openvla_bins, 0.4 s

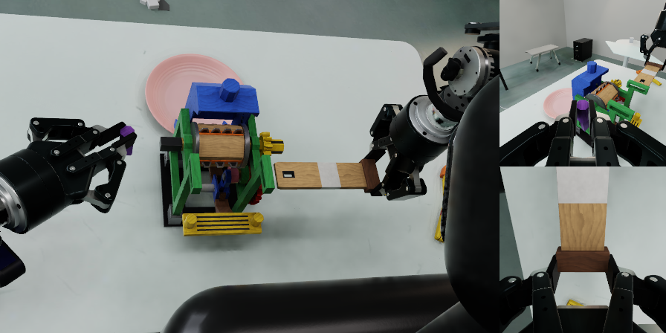R 188 13 822, -26 45 85, -12 -89 43, 50. L -154 -36 656, 56 -44 70, 72 68 -14, 16. Camera 857, 27 -45 -85

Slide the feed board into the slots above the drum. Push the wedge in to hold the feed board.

121 127 126 128 128 128 99 129 128 128 128 128 129 6
